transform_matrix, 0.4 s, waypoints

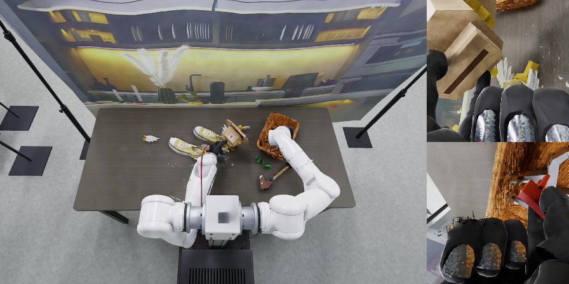R 513 -373 129, -3 19 -98, -70 70 15, 5, tips 16 -150 195, 11 -156 187, 2 -128 109, 15 -127 98, 24 -125 89. L 458 -52 174, 65 -73 20, 36 6 -93, 41, tips -22 133 195, -12 179 190, -18 123 105, -6 123 92, 0 126 80. Camera -151 42 1347, 47 -2 -88, 0 -100 2
right matrix: -0.713 -0.701 -0.027 0.513 -0.692 0.697 0.187 -0.373 -0.113 0.152 -0.982 0.129; gripper: 0.005; thumb: 0.016 -0.150 0.195; index: 0.011 -0.156 0.187; middle: 0.002 -0.128 0.109; ring: 0.015 -0.127 0.098; little: 0.024 -0.125 0.089
left matrix: -0.674 0.355 0.648 0.458 -0.676 0.058 -0.735 -0.052 -0.299 -0.933 0.201 0.174; gripper: 0.041; thumb: -0.022 0.133 0.195; index: -0.012 0.179 0.190; middle: -0.018 0.123 0.105; ring: -0.006 0.123 0.092; little: 0.000 0.126 0.080

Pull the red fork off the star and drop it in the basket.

right matrix: -0.714 -0.698 -0.042 0.517 -0.695 0.701 0.157 -0.378 -0.080 0.142 -0.987 0.088; gripper: 0.000
left matrix: -0.674 0.355 0.647 0.458 -0.675 0.060 -0.736 -0.053 -0.300 -0.933 0.199 0.175; gripper: 0.000; index: -0.012 0.180 0.190
